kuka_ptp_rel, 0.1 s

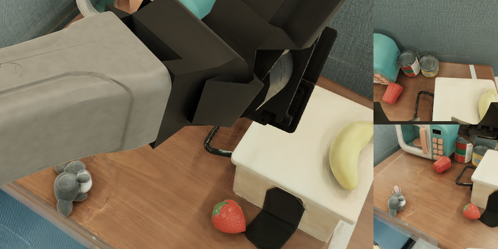R joints -20 76 58 -26 -20 -16, 345 -74 169, 76 9 -65, 9 -100 -3, 48. Camera 28 -185 597, 47 31 -83, 55 -84 0

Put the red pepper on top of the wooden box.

PTP_REL {A1 5.89, A2 -0.40, A3 -2.89, A4 2.98, A5 4.44, A6 4.69}
GRIP(68.6)
